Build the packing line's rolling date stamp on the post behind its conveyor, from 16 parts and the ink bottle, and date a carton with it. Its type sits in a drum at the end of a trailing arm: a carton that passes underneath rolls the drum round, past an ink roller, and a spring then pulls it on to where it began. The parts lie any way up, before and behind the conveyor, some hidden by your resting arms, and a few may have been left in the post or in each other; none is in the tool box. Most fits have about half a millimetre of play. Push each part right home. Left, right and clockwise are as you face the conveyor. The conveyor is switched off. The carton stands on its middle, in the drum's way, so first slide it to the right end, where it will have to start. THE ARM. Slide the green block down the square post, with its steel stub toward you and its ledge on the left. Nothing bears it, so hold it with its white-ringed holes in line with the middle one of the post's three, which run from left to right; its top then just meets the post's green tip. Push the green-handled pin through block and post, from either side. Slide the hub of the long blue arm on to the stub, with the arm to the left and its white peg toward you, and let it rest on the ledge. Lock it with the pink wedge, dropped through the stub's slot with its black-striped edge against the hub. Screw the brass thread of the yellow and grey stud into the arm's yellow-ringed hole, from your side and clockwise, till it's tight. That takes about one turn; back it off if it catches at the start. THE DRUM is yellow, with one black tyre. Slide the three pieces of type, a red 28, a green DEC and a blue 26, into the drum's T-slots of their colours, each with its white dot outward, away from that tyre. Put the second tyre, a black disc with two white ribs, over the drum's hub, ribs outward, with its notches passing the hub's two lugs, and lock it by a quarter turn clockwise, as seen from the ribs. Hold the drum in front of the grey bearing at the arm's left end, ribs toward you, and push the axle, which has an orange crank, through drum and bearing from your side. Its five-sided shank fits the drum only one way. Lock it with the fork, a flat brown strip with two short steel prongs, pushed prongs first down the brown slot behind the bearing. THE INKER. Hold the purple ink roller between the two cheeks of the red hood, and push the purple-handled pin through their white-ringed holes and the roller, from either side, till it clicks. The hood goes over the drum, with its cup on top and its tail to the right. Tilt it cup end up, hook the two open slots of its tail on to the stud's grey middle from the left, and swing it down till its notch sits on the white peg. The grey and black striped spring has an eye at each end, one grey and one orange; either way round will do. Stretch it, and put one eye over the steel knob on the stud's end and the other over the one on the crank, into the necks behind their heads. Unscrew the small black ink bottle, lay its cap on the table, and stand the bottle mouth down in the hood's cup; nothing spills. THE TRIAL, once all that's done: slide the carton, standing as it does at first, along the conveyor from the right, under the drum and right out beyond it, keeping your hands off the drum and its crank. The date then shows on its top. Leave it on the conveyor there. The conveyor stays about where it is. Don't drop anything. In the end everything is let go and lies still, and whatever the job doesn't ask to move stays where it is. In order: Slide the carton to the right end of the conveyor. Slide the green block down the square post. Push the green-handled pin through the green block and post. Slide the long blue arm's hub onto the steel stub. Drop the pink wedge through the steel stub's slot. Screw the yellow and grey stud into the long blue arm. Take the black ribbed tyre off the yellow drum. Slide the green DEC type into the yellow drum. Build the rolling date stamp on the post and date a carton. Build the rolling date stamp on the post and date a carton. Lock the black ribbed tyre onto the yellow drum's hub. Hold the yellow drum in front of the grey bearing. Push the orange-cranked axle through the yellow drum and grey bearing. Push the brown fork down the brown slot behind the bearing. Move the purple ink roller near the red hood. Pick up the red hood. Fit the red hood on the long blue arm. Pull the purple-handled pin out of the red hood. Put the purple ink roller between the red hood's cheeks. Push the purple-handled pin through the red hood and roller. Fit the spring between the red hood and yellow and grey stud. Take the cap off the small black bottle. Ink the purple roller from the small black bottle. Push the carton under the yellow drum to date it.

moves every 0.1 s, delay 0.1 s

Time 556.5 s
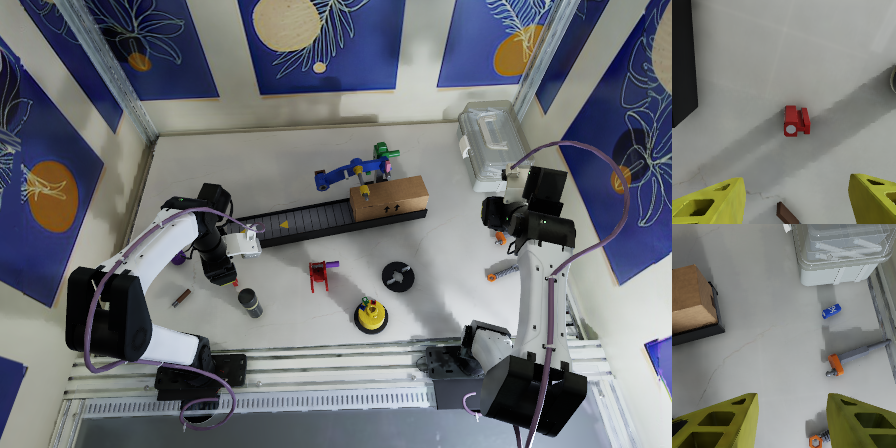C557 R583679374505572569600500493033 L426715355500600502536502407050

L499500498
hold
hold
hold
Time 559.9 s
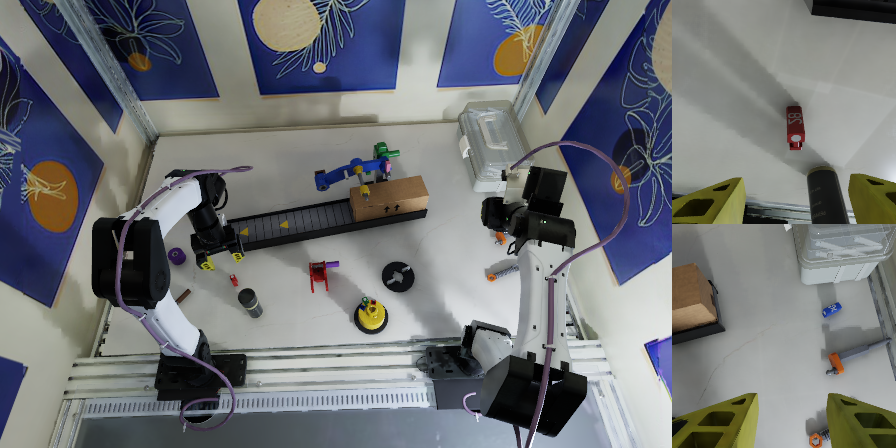C557 R583679374505573568600500493033 L425717359509596475594500534050

L500495503
L500496503
L500497502
hold
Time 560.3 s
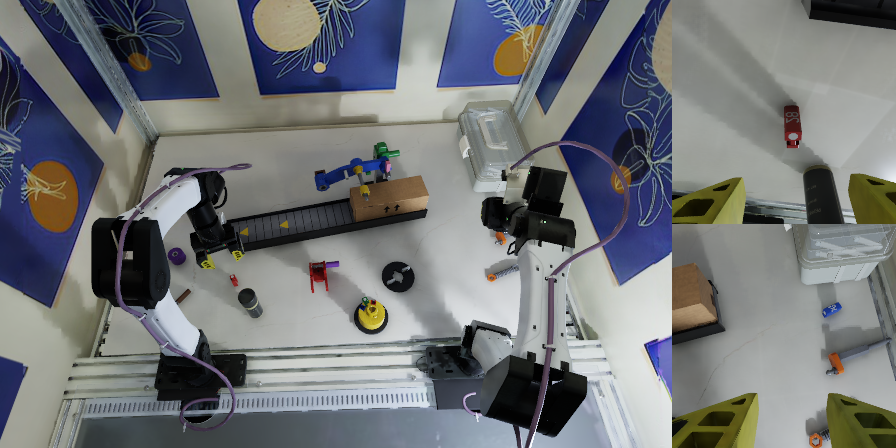C557 R583679374505573568600500493033 L425715359509597476593500536050

hold
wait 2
L502512498
L503521495500502500500
L503524494
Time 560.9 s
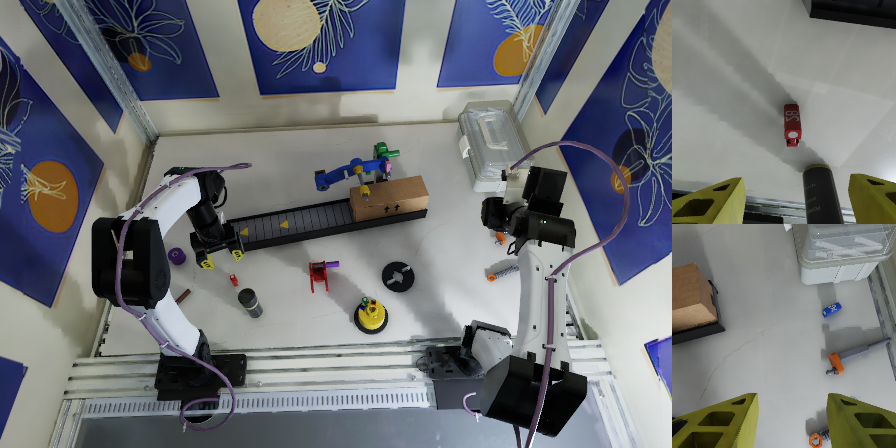C557 R583679374505573568600500493033 L425716359509596475593500536050

L503527495
L504525500503502499500
L504524501504502499500
L504522502503502499500
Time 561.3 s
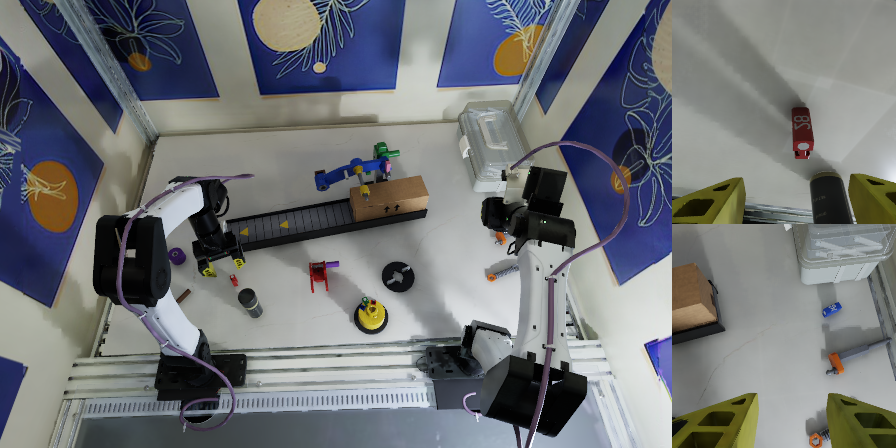C557 R583679374505573568600500493033 L425721356509595472593501536050

L504517503503502500500
L504515503504502500500
L504515501504502500500
L504516499503501500500
